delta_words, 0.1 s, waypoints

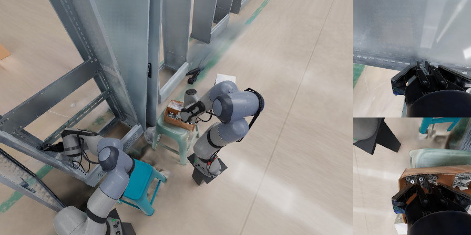R 92 1142 701, 0 100 -3, -92 1 39, 23. L -912 1084 441, -99 11 -8, -10 -99 -13, 26. Camera 1208, 0 84 54, 100 0 0

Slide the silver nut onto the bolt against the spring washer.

R down 4 near 6 tipleft 1 open 1 L down 1 near 1 tipaway 0 close 1
